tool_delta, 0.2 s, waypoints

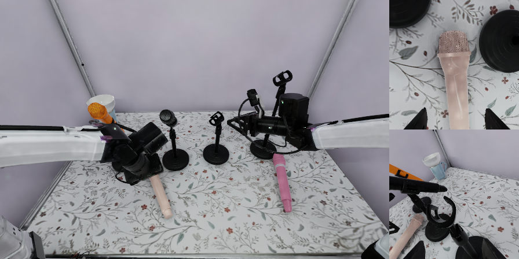R 136 378 496, -83 23 50, 55 35 76, 60. L -163 493 361, 1 92 40, 92 -17 36, 60. Camera 579, -1 64 77, 100 1 0

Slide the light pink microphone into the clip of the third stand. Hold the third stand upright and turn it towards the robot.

R487489492505509479499 L505503494502503493499
